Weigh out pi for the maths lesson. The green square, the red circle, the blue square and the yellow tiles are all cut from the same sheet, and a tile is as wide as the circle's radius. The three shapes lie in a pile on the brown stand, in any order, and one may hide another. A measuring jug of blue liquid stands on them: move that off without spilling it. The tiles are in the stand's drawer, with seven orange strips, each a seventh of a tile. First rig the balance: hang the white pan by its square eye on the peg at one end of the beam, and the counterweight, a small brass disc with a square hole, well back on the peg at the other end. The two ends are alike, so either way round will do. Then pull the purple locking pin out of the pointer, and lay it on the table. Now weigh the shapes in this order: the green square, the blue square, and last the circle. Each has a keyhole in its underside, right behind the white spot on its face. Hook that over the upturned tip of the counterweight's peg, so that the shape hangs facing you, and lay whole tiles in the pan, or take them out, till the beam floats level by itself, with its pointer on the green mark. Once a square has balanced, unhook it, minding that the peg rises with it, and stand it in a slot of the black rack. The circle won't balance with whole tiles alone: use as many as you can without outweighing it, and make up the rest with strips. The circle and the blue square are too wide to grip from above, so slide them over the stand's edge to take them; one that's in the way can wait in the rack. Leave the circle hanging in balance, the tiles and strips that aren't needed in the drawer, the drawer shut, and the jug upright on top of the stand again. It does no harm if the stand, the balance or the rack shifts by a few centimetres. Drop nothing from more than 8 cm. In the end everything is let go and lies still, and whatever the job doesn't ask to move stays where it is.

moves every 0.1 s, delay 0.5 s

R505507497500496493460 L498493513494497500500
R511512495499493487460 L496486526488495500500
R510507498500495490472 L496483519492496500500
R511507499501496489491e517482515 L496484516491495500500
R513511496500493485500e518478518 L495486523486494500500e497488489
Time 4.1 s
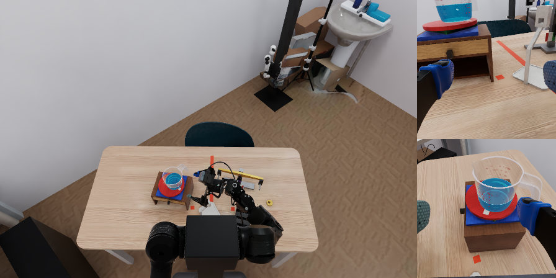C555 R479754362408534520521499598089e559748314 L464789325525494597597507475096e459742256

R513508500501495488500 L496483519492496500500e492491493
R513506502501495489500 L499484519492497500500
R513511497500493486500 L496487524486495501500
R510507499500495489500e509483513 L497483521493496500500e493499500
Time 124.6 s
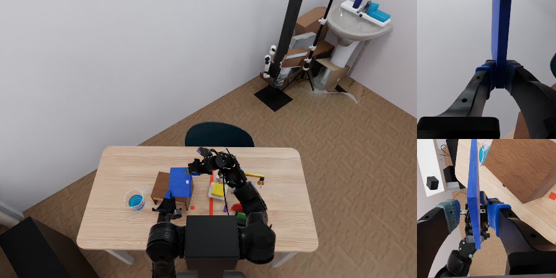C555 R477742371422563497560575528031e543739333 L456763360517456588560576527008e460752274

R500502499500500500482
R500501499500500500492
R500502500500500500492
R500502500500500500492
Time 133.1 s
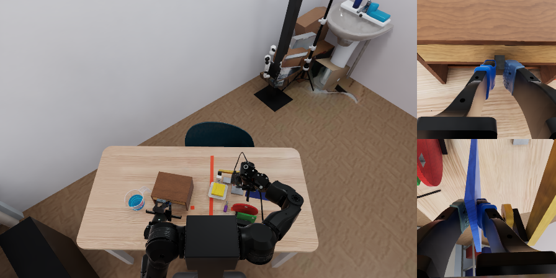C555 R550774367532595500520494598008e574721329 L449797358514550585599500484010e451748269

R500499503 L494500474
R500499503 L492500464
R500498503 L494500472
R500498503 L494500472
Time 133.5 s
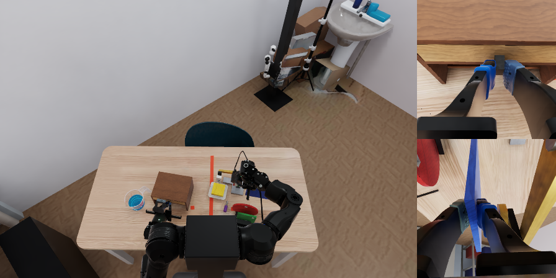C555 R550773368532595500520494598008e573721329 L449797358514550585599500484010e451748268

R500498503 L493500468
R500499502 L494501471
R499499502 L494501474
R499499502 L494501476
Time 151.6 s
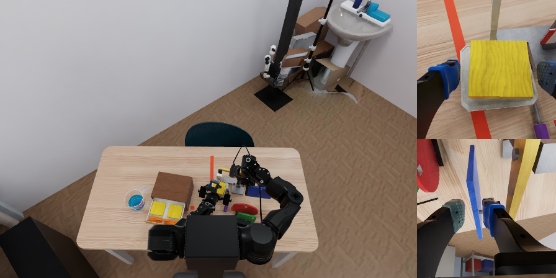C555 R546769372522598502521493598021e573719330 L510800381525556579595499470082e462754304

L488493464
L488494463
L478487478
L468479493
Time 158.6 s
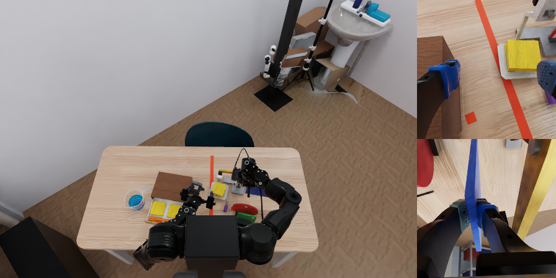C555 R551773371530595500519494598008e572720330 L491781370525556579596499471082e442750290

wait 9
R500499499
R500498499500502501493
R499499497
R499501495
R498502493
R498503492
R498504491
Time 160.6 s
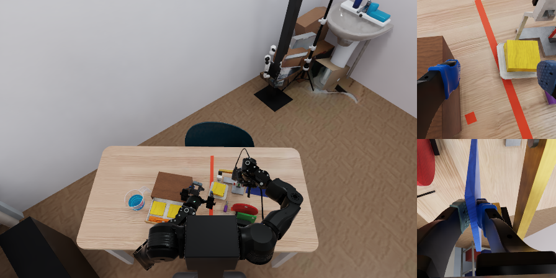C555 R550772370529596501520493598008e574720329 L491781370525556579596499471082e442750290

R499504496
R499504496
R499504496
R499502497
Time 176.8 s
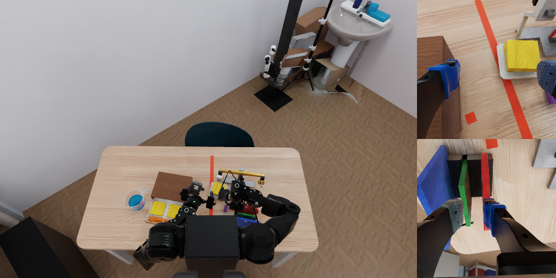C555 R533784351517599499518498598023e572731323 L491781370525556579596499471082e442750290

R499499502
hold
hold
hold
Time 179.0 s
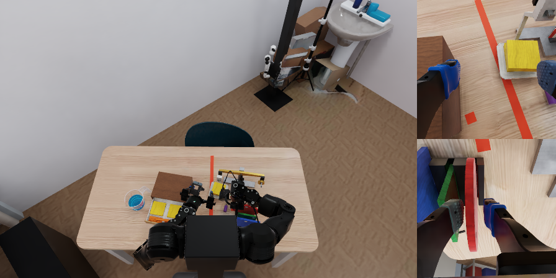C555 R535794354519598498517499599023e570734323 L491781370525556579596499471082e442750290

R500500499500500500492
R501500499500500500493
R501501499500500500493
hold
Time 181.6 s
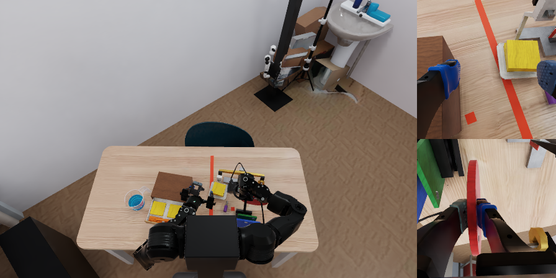C555 R545779360521598507517490598008e577726321 L491781370525556579596499471082e442750290

R502496511
R501496511
R500496510
R499496508
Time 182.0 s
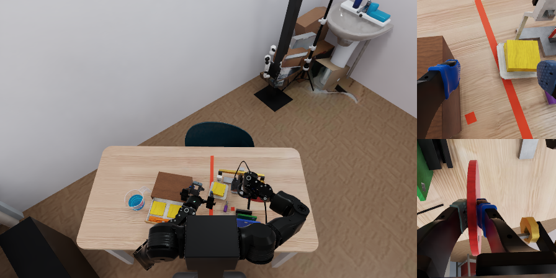C555 R550779363523597509518487598008e578725321 L491781370525556579596499471082e442750290

R499496505
R500496504
R500496504
R500496504
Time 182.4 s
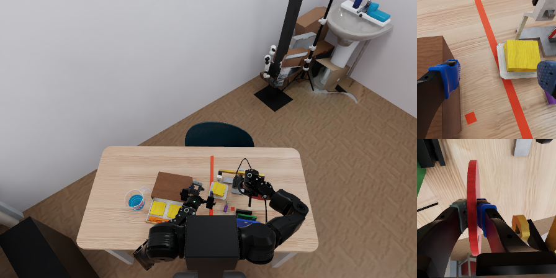C555 R550779365523597509518487597008e578725322 L491781370525556579596499471082e442750290

R500496504
R500498502
hold
hold
hold
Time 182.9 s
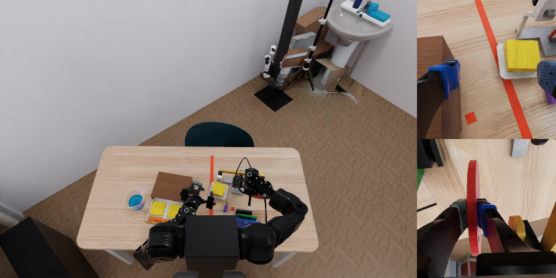C555 R550778366523597509518486597008e577725322 L491781370525556579596499471082e442750290

R500500503499501501493
R501500505
R501500506
R500500505
R500500505
R501500505
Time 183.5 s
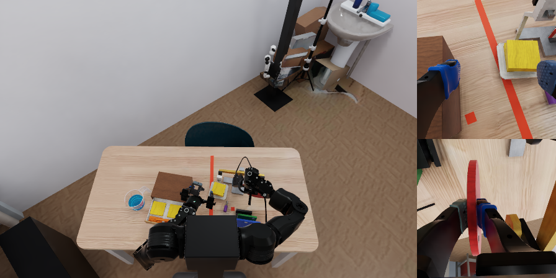C555 R550778367523597509519487597008e577725323 L491781370525556579596499471082e442750290

R501500504
R501500504
R500500504
R500499504
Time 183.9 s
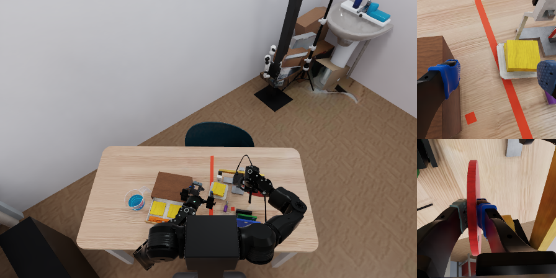C555 R551778369522597509519487597008e576725324 L491781370525556579596499471082e442750290

R500500504
R501500504
R501500504
R501500504
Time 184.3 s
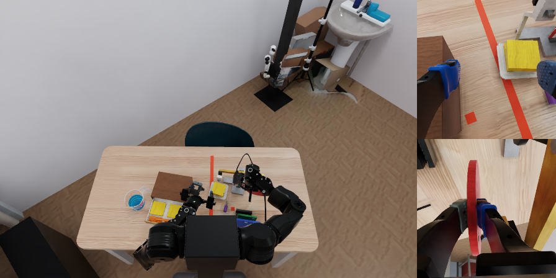C555 R551778370522597508519487597008e576725324 L491781370525556579596499471082e442750290

R501500502
hold
hold
hold
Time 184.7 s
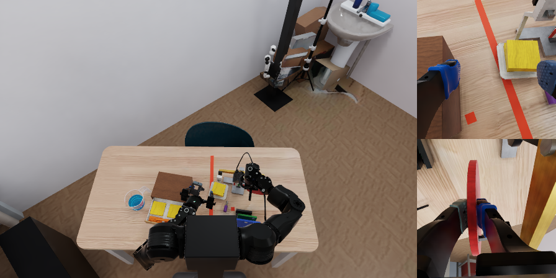C555 R551778371522597508519487597008e575725325 L491781370525556579596499471082e442750290

R501501500
R500503500
R501504499
R501505498
R501505498499501500493
R501506498
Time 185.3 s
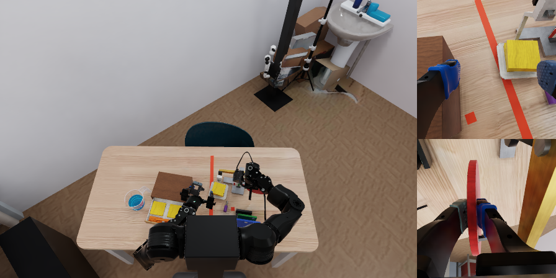C555 R551778372522597509519487597008e575725325 L491781370525556579596499471082e442750290

R501505498
R500504498
R500503498
R500503498
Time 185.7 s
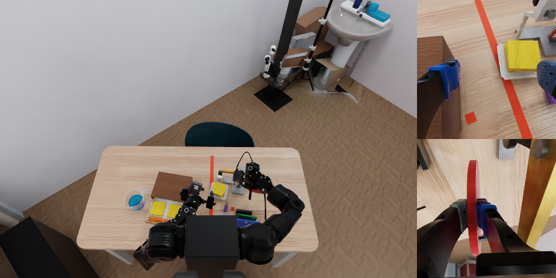C555 R551779373522597509519486597008e575725325 L491781370525556579596499471082e442750290

R500502498
R500502498
R500502498
R499502498
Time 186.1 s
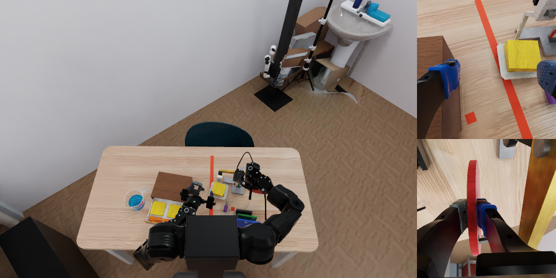C555 R551779373522597509520486597008e575725325 L491781370525556579596499471082e442750290

R499501499
R499501499
hold
hold
hold
R500500499499500500515
R500500500499500500515
R500500501500500500511
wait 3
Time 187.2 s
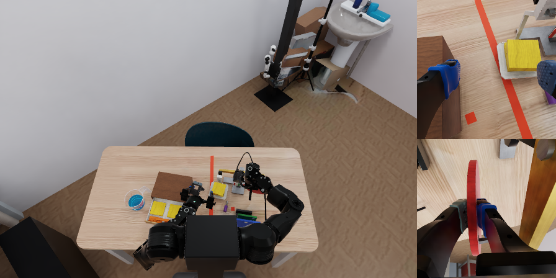C555 R551779372522597509520487597010e575725325 L491781370525556579596499471082e442750290

hold
R498490500
R496482500
R495476501
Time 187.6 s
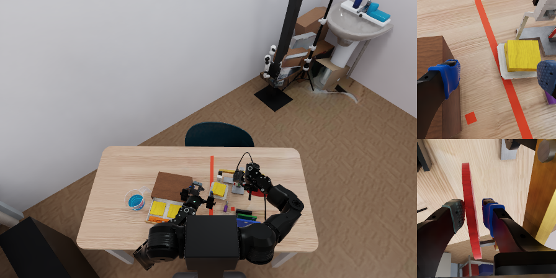C555 R551780372521597508520487597021e574725325 L491781370525556579596499471082e442750290

R496475502
R497474502503500500500
R497475502e505482503
R497474502e505481504
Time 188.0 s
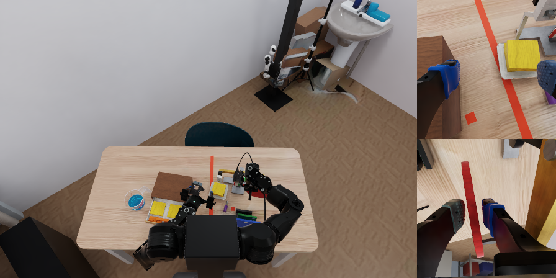C555 R550778371522597506519490598021e575725326 L491781370525556579596499471082e442750290

R499473502
R500482503
R501493502
R502498501
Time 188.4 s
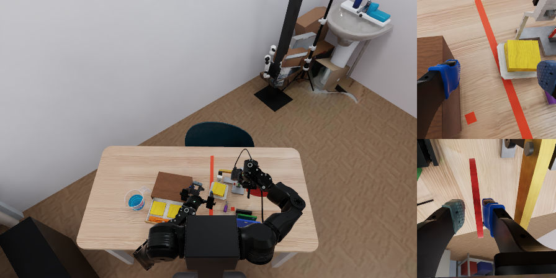C555 R547768371521598507518489598021e575721327 L491781370525556579596499471082e442750290

R502498501
R502498501
R502499500
hold
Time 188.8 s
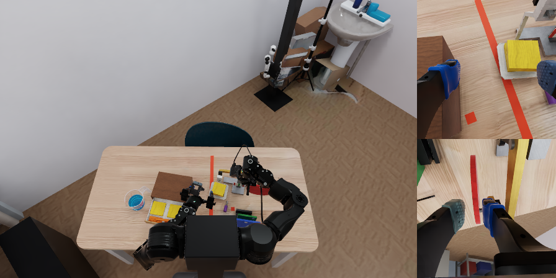C555 R546763371521597509518487597021e576717328 L491781370525556579596499471082e442750290

hold
hold
hold
hold
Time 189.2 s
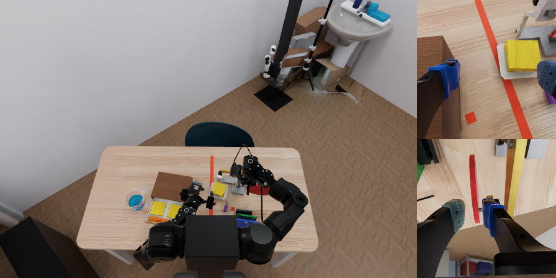C555 R547762371521597509519487597021e576717328 L491781370525556579596499471082e442750290

hold
hold
hold
hold
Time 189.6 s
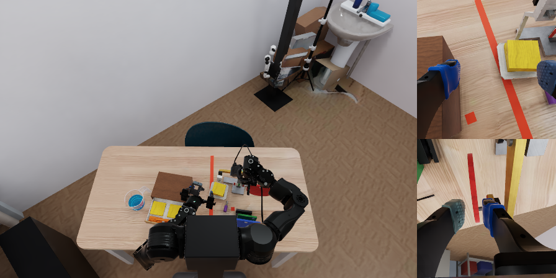C555 R547762371521597509519487597021e576717328 L491781370525556579596499471082e442750290

hold
hold
hold
hold
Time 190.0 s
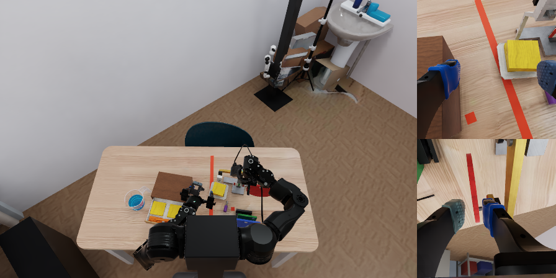C555 R547762371521597509519487597021e576717328 L491781370525556579596499471082e442750290

hold
hold
hold
hold
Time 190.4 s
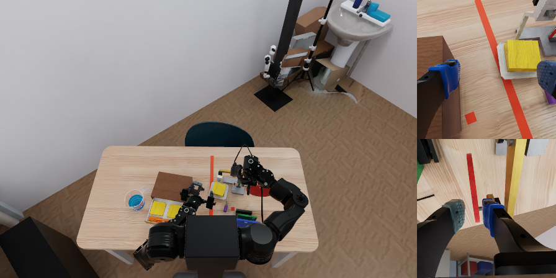C555 R547762371521597509519487597021e576717328 L491781370525556579596499471082e442750290

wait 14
L510509504
L521519508
L523518508
L524514510
L523515511
L523515510
L515507507
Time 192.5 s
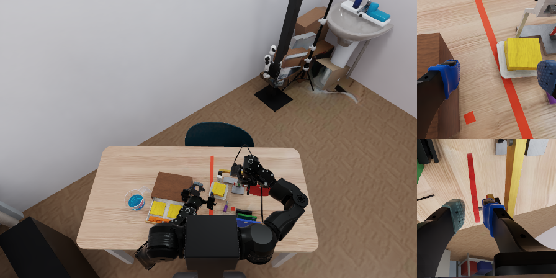C555 R547762371521597509519487597021e576717328 L495787370524557578596499471082e446751292

L513505506
L512506506
L513507505
L512504505
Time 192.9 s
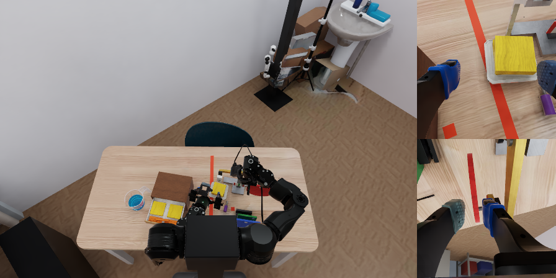C555 R547762371521597509519487597021e576717328 L502794374524557578596499471082e453754295

L510503504
L508502504
L508503504
L508503504
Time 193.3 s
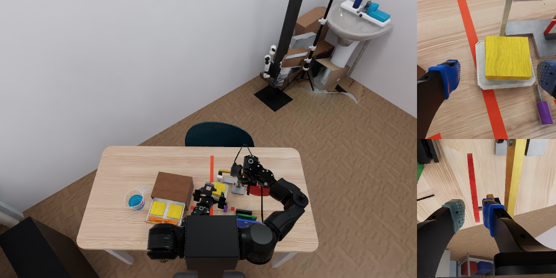C555 R547762371521597509519487597021e576717328 L506797375524557578596499471082e457754298

L508502503
L506500503
L504498502
L502498502
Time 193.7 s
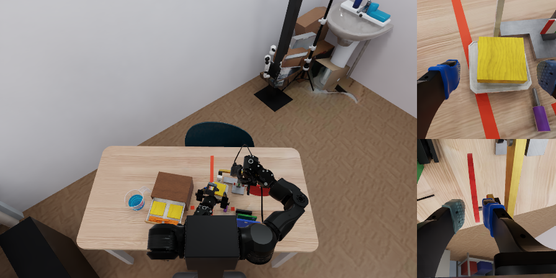C555 R547762371521597509519487597021e576717328 L508799376524557579596499471082e460755299

L502498501
L502498501
L502498501e497499505
L501498501e497499505
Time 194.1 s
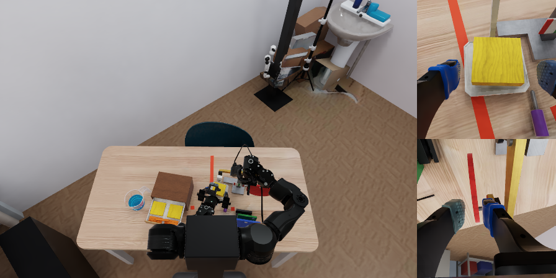C555 R547762371521597509519487597021e576717328 L509800377524557578596499471082e461755300

L499499502
L497500502
hold
hold
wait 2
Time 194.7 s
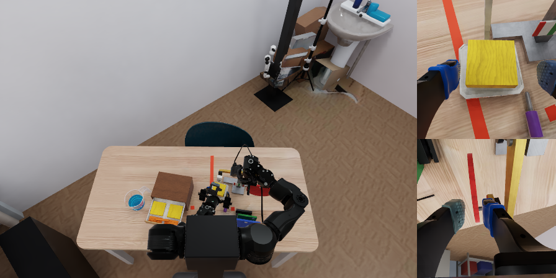C555 R547762371521597509519487597021e576717328 L511799377526556578595498470082e461754301

hold
hold
L501503504
L501506508
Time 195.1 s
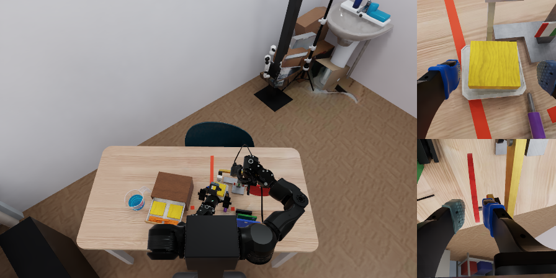C555 R547762371521597509519487597021e576717328 L510799377526556579595498470082e461754301

L502505507
L504502507
L504503508
L503504508
L503501506e500497510
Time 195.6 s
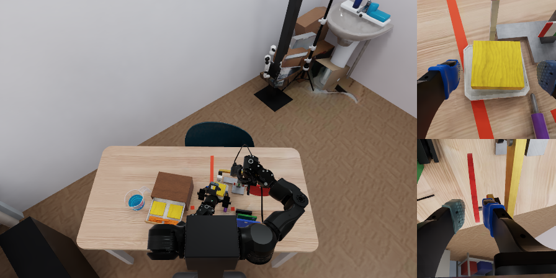C555 R547762371521597509519487597021e576717328 L509801378525557579596499470082e461754302

L503502503e499498508
L502503501
L499507500
L501507500
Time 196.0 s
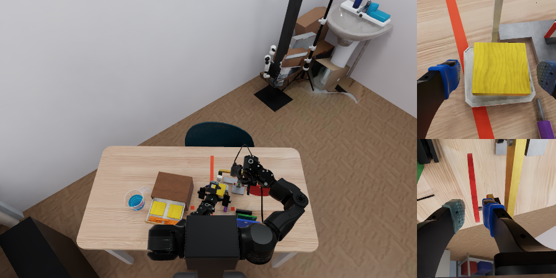C555 R547762371521597509519487597021e576717328 L510803381525557579595500470082e463754305

L502504499
L503500500
L503499500500500499472
L503499500500500499472
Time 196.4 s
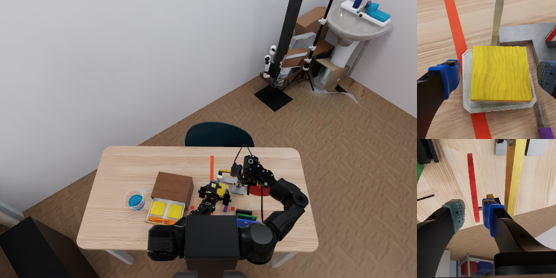C555 R547762371521597509519487597021e576717328 L510804382524556579596499471082e463753307

L503499499500500500484
L503500499500500500492
L502500499500501499493
L501500500500500500493
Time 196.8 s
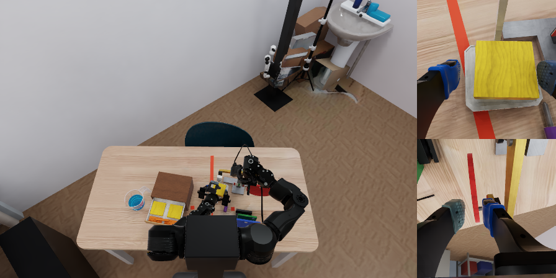C555 R547762371521597509519487597021e576717328 L509805382524556579596499471067e464753307

hold
hold
hold
hold
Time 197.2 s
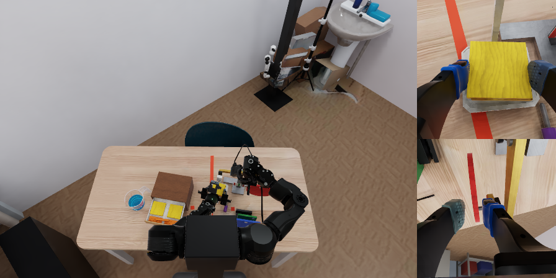C555 R547762371521597509519487597021e576717328 L510805382525556579596499470063e464753307

L500496498
L499491496
L494486488
L485488480
